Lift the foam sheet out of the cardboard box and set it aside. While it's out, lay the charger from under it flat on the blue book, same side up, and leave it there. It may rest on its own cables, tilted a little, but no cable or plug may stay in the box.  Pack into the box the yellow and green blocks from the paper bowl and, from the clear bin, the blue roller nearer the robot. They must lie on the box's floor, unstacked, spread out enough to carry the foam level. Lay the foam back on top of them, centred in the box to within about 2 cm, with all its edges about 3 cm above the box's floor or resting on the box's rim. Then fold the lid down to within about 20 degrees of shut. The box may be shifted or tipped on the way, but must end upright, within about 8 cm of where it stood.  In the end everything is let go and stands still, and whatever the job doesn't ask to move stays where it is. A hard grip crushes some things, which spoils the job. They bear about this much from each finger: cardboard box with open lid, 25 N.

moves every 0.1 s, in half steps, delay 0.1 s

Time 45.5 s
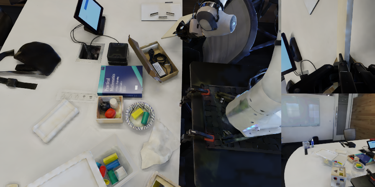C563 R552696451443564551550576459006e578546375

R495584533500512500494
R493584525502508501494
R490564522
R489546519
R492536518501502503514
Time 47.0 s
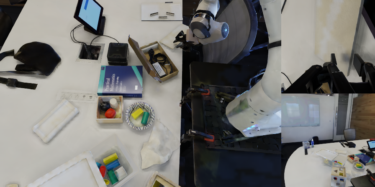C563 R559717450453576545558565451035e573561382

R516522479476504481500
R504516486481504488500
R492510494489506495500
R487506501495506502500
R486506503496506505500
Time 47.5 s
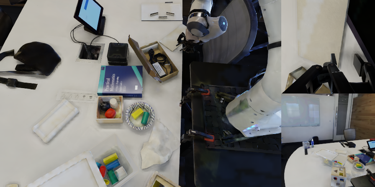C563 R563720446462585536565552445035e572562381

R488506503496506505500
R488506503496506505500
R488506503498504506500
R491506505
R497506503
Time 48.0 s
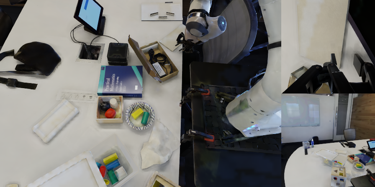C563 R561720446461585536563553443035e572562381

R501506503
R502506501
R500506500
R498506499
R498506499
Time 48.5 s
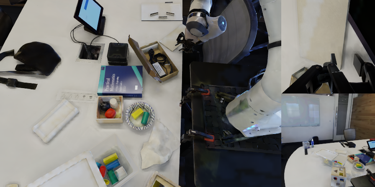C563 R562720446461585536562553442035e573562382

R498504499
hold
hold
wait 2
R501460498
R503424497
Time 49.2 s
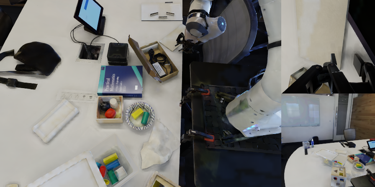C563 R561721446461585536562553442035e573561382

R497380477501484494500
R494346454498472488500
R472366405495436476492
R449398362493408466492
R434438330492388459488
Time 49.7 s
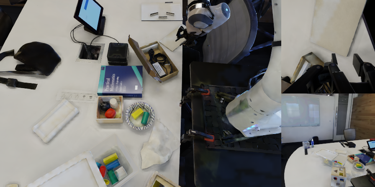C563 R558704441460588524581547464026e574549374

R432468320493380456494
R442480333495388456489
R454484356498398460494
R472480390500420470495
R486478417501438477500
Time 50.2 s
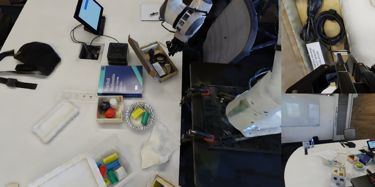C563 R544702414475597496594525524014e567541363

R505476454502464486500
R515476480502482490500
R519478495502496494500
R520478500
R514478497
